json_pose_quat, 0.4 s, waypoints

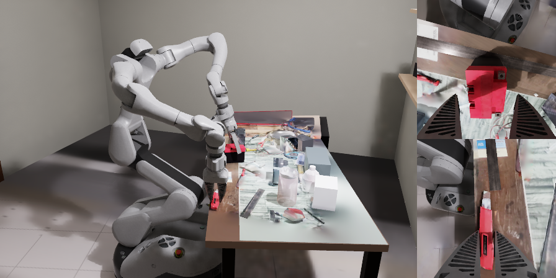R 512 -319 25, -7 25 -97, 97 24 -1, 29. L 461 156 78, 27 16 -95, -52 86 0, 119. Camera 972 -1666 815, -32 88 -34, 94 34 0
{"right": {"position": [0.512, -0.319, 0.025], "rotation": [0.108, -0.612, -0.780, -0.076], "gripper": 0.029}, "left": {"position": [0.461, 0.156, 0.078], "rotation": [0.152, -0.266, 0.951, 0.040], "gripper": 0.119}}

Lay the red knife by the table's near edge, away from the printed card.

{"right": {"position": [0.519, -0.319, 0.025], "rotation": [0.103, -0.610, -0.782, -0.080], "gripper": 0.000}, "left": {"position": [0.461, 0.155, 0.071], "rotation": [0.152, -0.264, 0.951, 0.041]}}
